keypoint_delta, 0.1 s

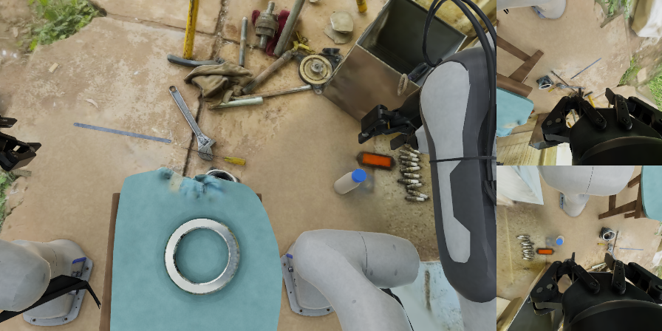R 313 588 233, -20 98 -7, -98 -20 8, 71. L -358 608 228, 12 93 35, -71 -17 68, 59. Camera 1016, 9 95 29, 100 -10 0

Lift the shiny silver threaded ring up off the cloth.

R492487494484496469494491474 L528489478513502501498504477
